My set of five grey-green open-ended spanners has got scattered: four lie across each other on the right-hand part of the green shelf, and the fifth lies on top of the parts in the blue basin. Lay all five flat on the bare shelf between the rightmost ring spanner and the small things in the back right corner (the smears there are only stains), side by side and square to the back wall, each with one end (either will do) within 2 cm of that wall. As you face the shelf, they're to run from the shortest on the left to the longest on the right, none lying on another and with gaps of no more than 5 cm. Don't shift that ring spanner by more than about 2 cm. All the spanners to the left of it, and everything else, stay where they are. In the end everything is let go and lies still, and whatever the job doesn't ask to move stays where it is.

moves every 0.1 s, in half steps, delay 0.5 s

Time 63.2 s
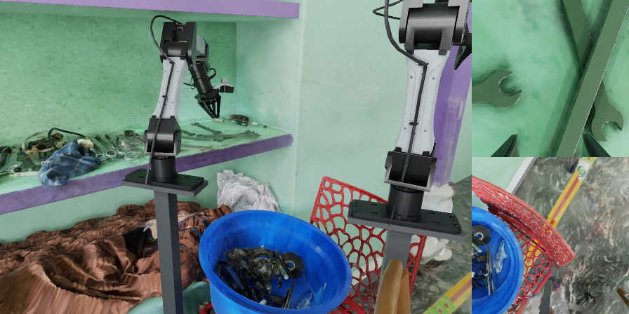C519 R615513471517588545592503461098 L477565568534594502540488409033

L544478470505512490500
L531470482505506492500
L520466494507504491500
L516470497507502491500
L514474497505502492500
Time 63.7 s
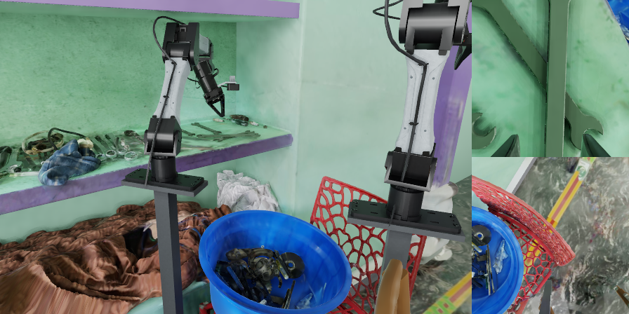C519 R615513471517588545592503461098 L484565564540591494513488402033

L514476495505502492500
L514476497506502494500
L512480497504502494500
L510478499504502494500
L512478499504502494500
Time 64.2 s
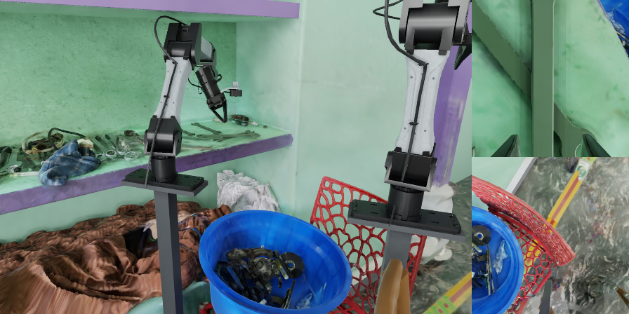C519 R615513471517588545592503461098 L486569562540591492511486402033

L512478499504502494500
L512478499504502494500
L512478499503502492500
L512478499503502492500
L512478499503502492500
L512478499503502492500
L512478499503502492500
L512478499504502494500
L510480499
L506482500
L506482500
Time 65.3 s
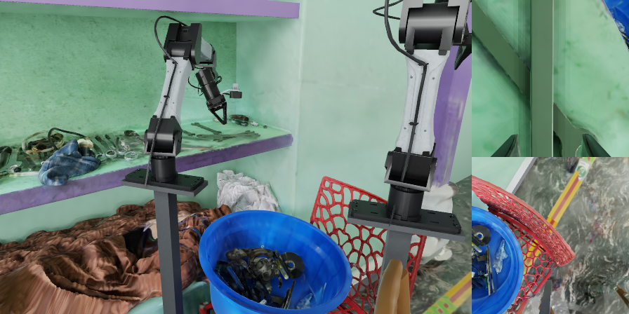C519 R615513471517588545592503461098 L486570561539591491511486402033

L504482500
L504482500
L504482500
L504482502
L504482500
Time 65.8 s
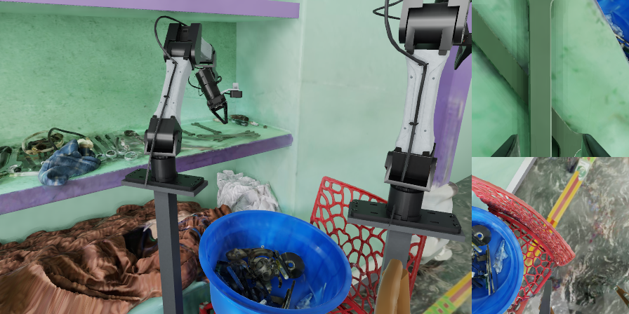C519 R615513471517588545592503461098 L487570561541591491510485402033

L504482502
L504482500
L504482502
L496492500508502495500
L486500501512504495500
L478526496508504495500
L473548494504504496500
L481542493
L489536493498502498500
L496534496
L498534496496500500500
L496532494
L498528494494498502466
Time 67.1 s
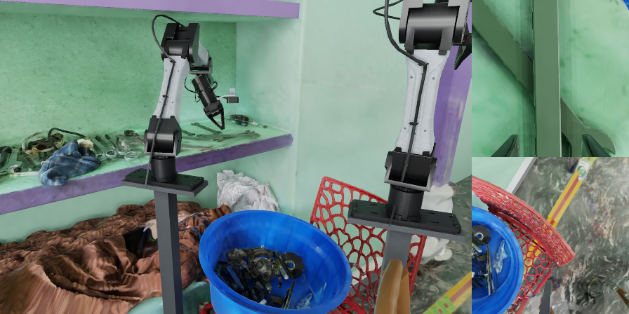C519 R615513471517588545592503461098 L483576561543590494509489401033

L498528494494498502466
L496524494494498502490
L496522494494498502500
L496522494494498502500
L496522494494498502500
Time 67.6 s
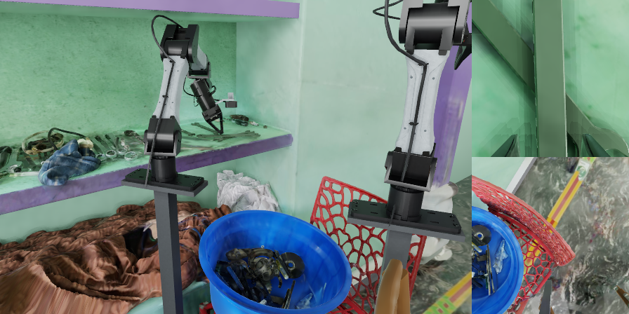C519 R615513471517588545592503461098 L483579561544590495508491401022

L498480504502498500500
L499438516508498499500
L499408516512498499500
L500386524518498499500
L500392520518498499500
L499410516514498499500
L499460508506498500500
L498496504500498500500
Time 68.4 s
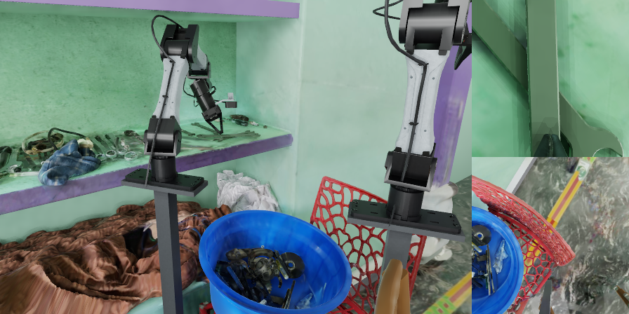C519 R615513471517588545592503461098 L483577560543590494508489401000

L498514502498498502500
L498522498494498502500
L496528494492498503500
L496534494490498503500
L498538494490498503500
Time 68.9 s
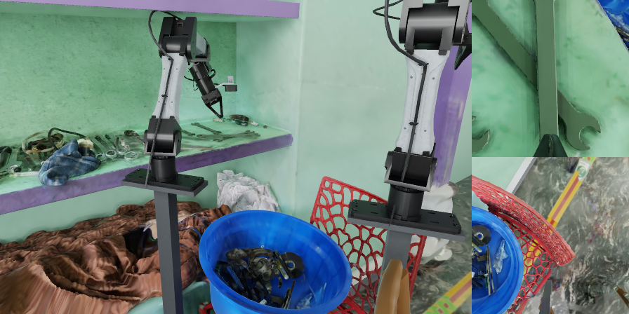C519 R615513471517588545592503461098 L483564562544590498508494400000

L496540494490498503500
L495544492488498503500
L495544492488498503500
L498538494490498503500
L498532496492498503500
L496528496492498503500
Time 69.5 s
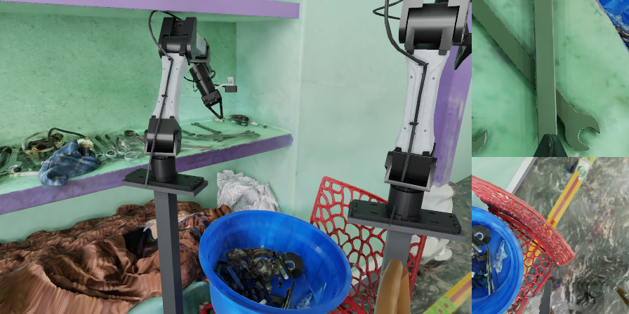C519 R615513471517588545592503461098 L483565561544590497508493401000

L496528496492498503500
L498528496492498503500
L498526496492498503500
L498528496492498503500
L496528496492498503500
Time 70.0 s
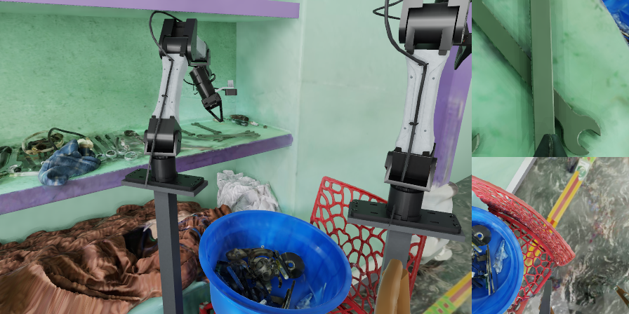C519 R615513471517588545592503461098 L483568561544590496508492401000

L496528496492498503500
L498526496492498503500
L498526496492498503500
L496528496492498503500
L496526496492498503500
L496546496490498503534
L494564494488496503534
L493562492488496503519
L491560489486496503500
L492554495488496503500
L492554495488496503500
L493554492488496505500
L493548492490496505500
L494544494490496505500
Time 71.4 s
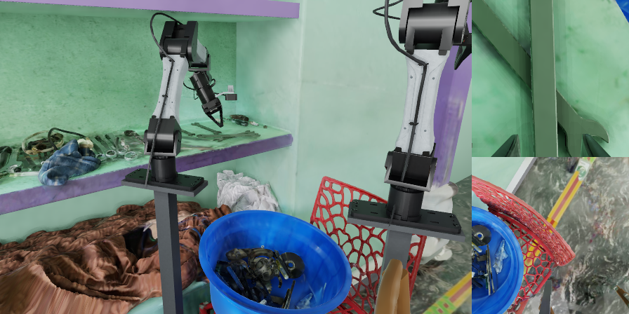C519 R615513471517588545592503461098 L483573561544590495508490401033

L493544492490496505500
L493542492490496505500
L493542492490496505500
L493540492492496503500
L493538492492496503500
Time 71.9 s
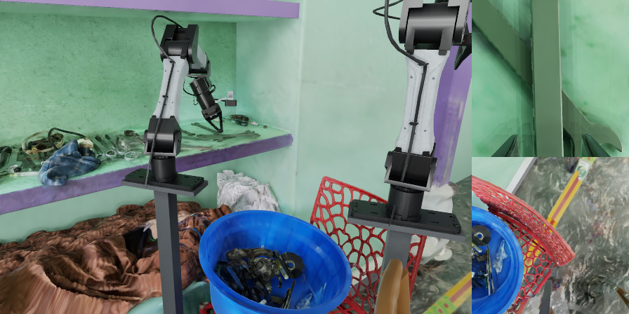C519 R615513471517588545592503461098 L482578561543590493508489401033

L493532491490496505500
L494528494490496505500
L494528494492496505500
L494526494492496503500
L494524494492496503500
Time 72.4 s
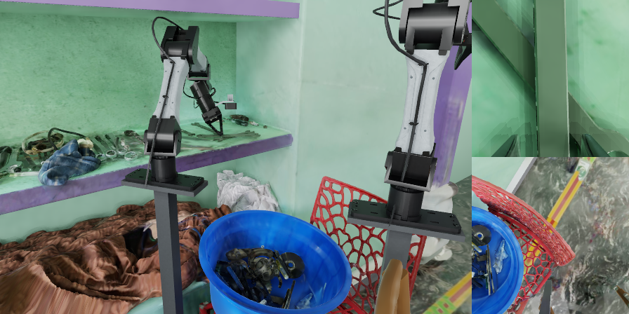C519 R615513471517588545592503461098 L482581561543590493508489401033

L494524494492496505500
L494524494492496505500
L494524494492496503500
L494524494492496503500
L494524494492496505500
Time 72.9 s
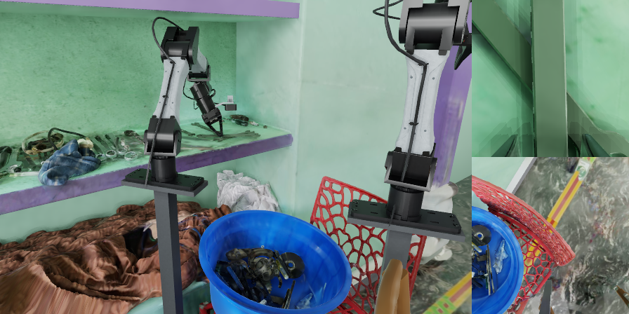C519 R615513471517588545592503461098 L482581561543590493508488401033

L494524494492496505500
L494524494492496503500
L494524494492496503500
L493530492490496505500
L493536492490496505500
L493536492488496505500
L493534491488496505500
L493530492490496503467
L494530494492496505467
L492532497492498505483
L492530497492498505483
L492530497494498504483
L495488508500496504490
L495446518508496503490
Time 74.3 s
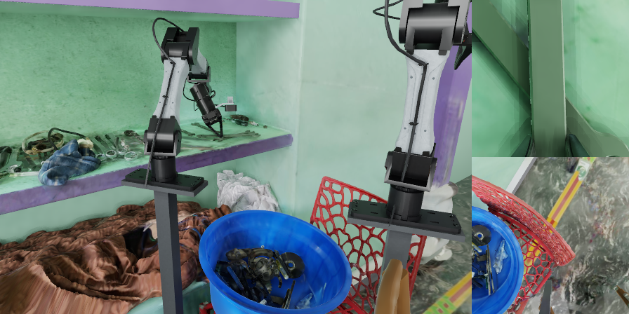C519 R615513471517588545592503461098 L482582560544589491509486401018

L496420520510496503490
L498396520512498501490
L500394520514498499490
L500402522516496499490
L499444516510496499490
L499480510504496500490
L498500504
L498506504498498502490
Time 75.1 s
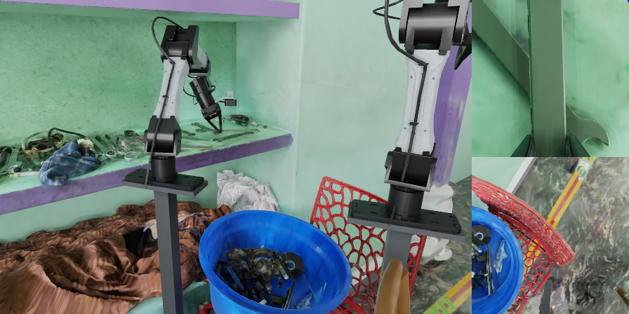C519 R615513471517588545592503461098 L482575559542590490509484402018

L498512498
L498516500496496500490
L498520498494496500490
L498526494492496501490
L498530494492498501490
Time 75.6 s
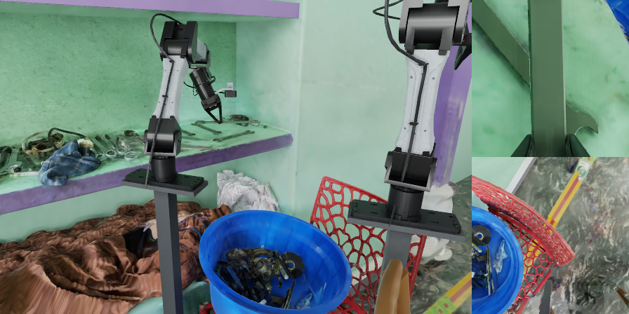C519 R615513471517588545592503461098 L482569561543590492509487401018

L498528494492498501490
L498524496492496501490
L498522498492496501490
L498520498494496500490
L498520498494496500490
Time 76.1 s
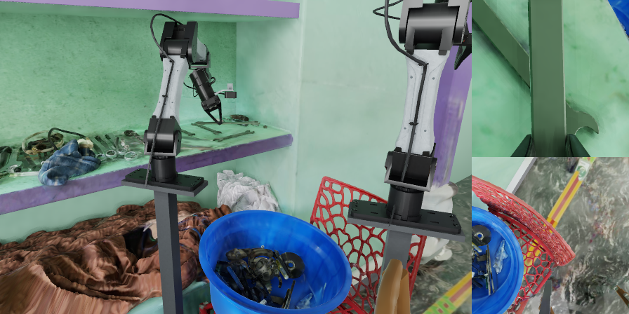C519 R615513471517588545592503461098 L482570560542590492509487401018

L498520498494498500490
L498518498494498500490
L498516498494498500490
L498518498494496500490
L498518500494496500490
L498518498494496500490
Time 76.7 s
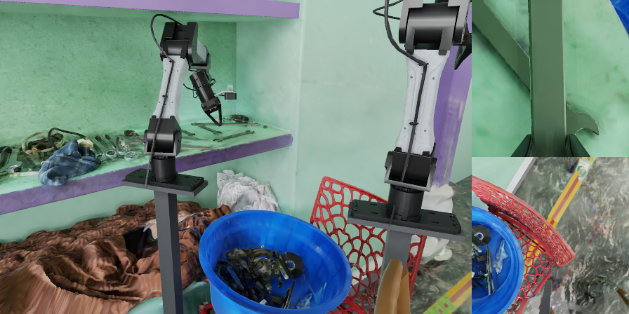C519 R615513471517588545592503461098 L482571560542590491509486401018

L498518498494496500490
L498518498494498500490
L498516498494498500490
L498516498494496500490
L498516500494496500490
L501508510496490500490
L502498522498486500490
L503490532496472500490
L503482544496462500490
L506480548492452501490
L508482548490446501490
L516486545488442501490
L523488542486442499490
L526486544486442499490
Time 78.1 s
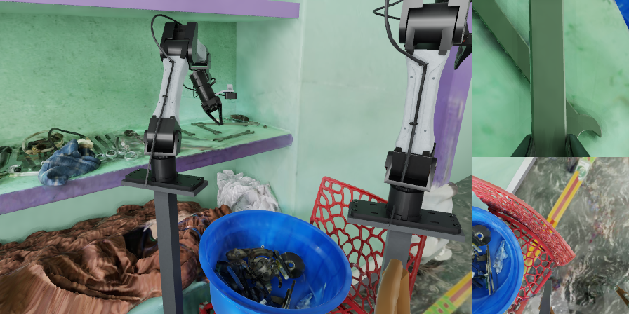C519 R615513471517588545592503461098 L482570561542590493515485402018

L528484544488442499490
L530476544494442498490
L527468542496442498490
L525458542498440496490
L526444544504440496490
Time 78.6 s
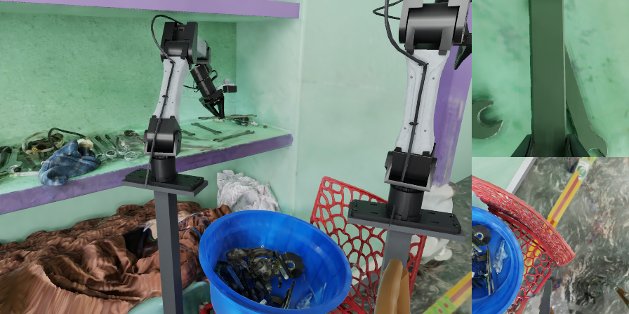C519 R615513471517588545592503461098 L482566569542591502545481413018

L528438546506440496490
L527432542508440495490
L528436544508440497490
L528440544510440497490
L528464544506440502490
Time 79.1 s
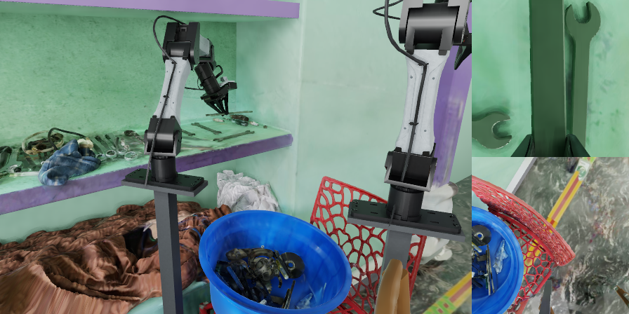C519 R615513471517588545592503461098 L485565575540591512572477435018

L527484542502440504490
L525488542504440504490
L524496546504438506490
L517508541501438508490
L513514539499438510490
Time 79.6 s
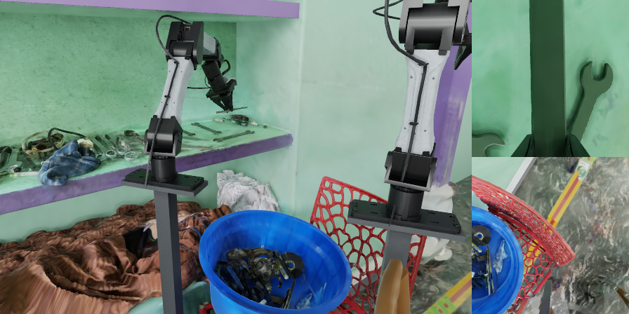C519 R615513471517588545592503461098 L489563581534591524590476463018

L507516540501436510490
L501514542505436512490
L487516537507436513490
L476518532507438513490
L468518525507438515490
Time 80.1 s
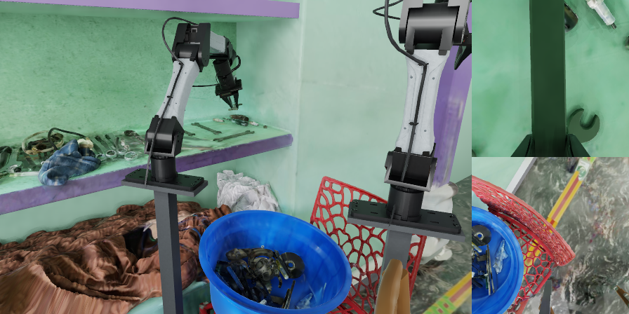C519 R615513471517588545592503461098 L494561587521592534598479495018

L465518519509438515490
L465516515509442515490
L465512513509448513490
L457528513507464508490
L451538516508478503490
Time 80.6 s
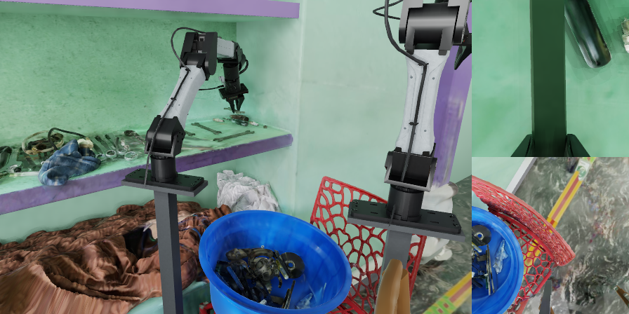C519 R615513471517588545592503461098 L494566591504593536595485529018

L458536507504488504490
L458524499500490506490
L473502512506492506490
L483502511506494506490
L485508507505494508490
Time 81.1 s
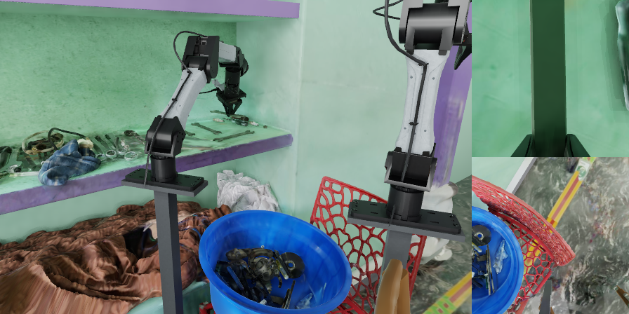C519 R615513471517588545592503461098 L489571592490592537584488553018

L482514505503494508490
L482516505503494510490
L482514505503494510490
L478518506503492510490
L476522504501492512490
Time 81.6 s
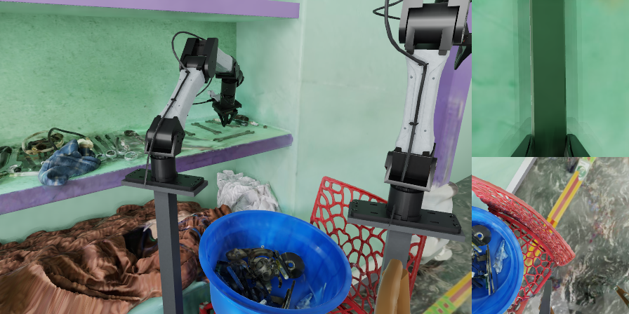C519 R615513471517588545592503461098 L485580592488593535582489556018

L476526504501490512490
L474528502501490512490
L476528502501490512490
L476526500499492510490
L478524500499492510490
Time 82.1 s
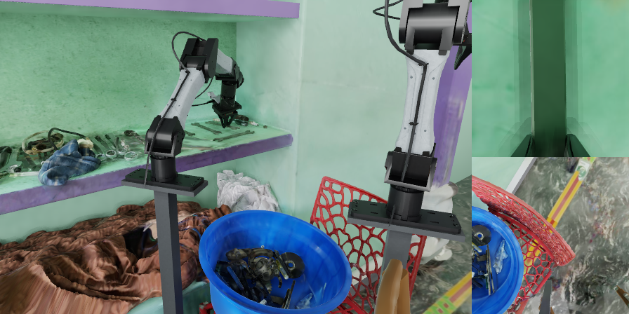C519 R615513471517588545592503461098 L485581592488593536582489556018

L478524500499492510490
L480524500499492510490
L480524498499492510490
L480522500499492510490
L480522498497492508490
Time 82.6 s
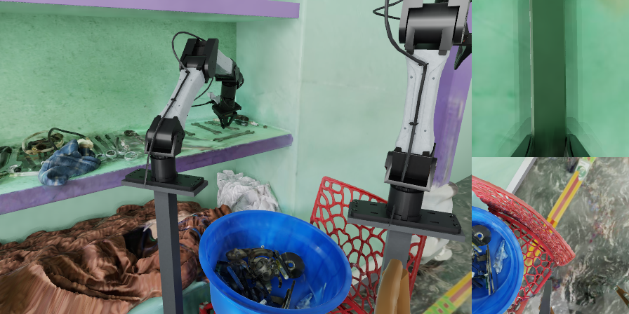C519 R615513471517588545592503461098 L484582593487592537582489556018

L480522498497492508490
L480522500497492508490
L480522498497492508490
L480522500499492508490
L480522500499492508490
L480522498497492508490
L476522500499490510490
L472522504501488512490
L470526502501486512490
L468530503499486512490
L472528502499488512490
L474526502499490512490
L476526502499490510490
L476526502499490510490
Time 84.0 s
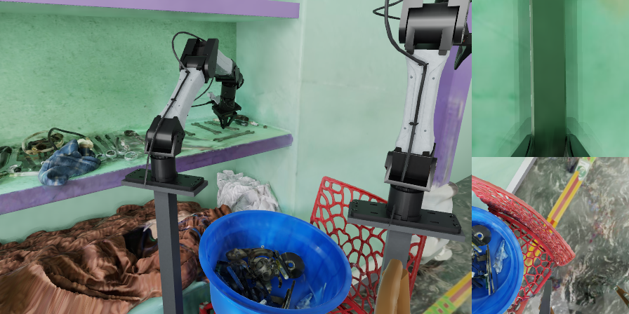C519 R615513471517588545592503461098 L484582593486592537582489557018

L476526502499490510490
L476526502499490510490
L476524502499490510490
L478524502499490510490
L482522501499492508490
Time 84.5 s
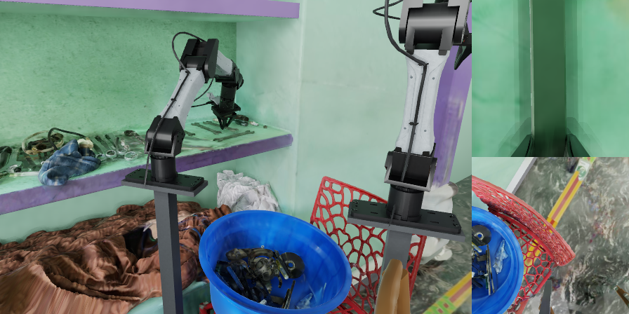C519 R615513471517588545592503461098 L483582593484591537581490558018

L482522501499494508490
L482522501499494508490
L482522501499494508490
L482522501499494508490
L482522501499494508490
L482522501499494508490
L484522499496496506490
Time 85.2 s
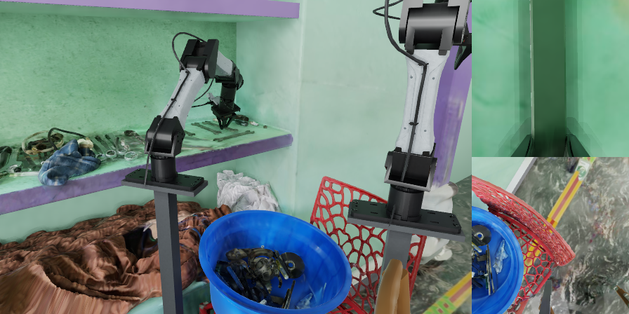C519 R615513471517588545592503461098 L482583593483591537580490559018

L488520499496498504490
L490520499
L490520499496498504490
L490520499496498504490
L490520499
L490520499496498504490
L490520499
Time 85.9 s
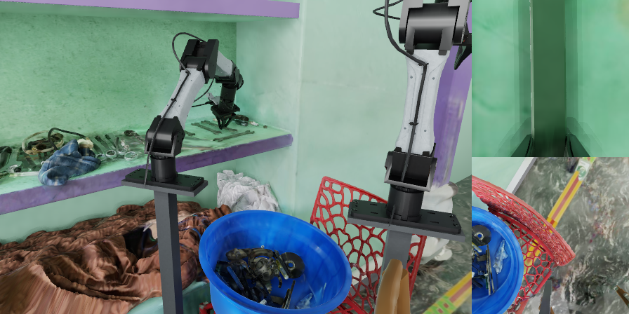C519 R615513471517588545592503461098 L482583593481591538579491560018

L492520497
L492520497
L492520497
L492520497
L492520497496498502517
L492520497496498502517
L492520497496498502514
L491522493494498502500
L493522492494500500500
L495522492494500500500
L498474498500500498500
